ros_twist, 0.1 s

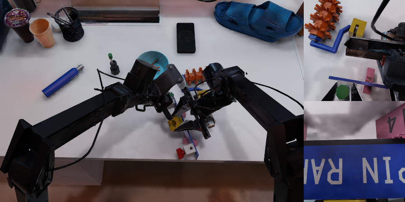R 334 -37 77, -30 74 -61, -93 -37 0, 34. L 417 -20 95, 36 -58 -73, -85 -52 -1, 12. Camera 17 -3 843, 46 5 -89, 5 -100 -3

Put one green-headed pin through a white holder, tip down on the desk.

right_twist: {linear: {x: 0.000, y: 0.000, z: 0.000}, angular: {x: 0.00, y: 0.00, z: 0.00}}
right_gripper: {position: 0.023}
left_twist: {linear: {x: 0.000, y: 0.000, z: 0.000}, angular: {x: 0.00, y: 0.00, z: 0.00}}
left_gripper: {position: 0.000}
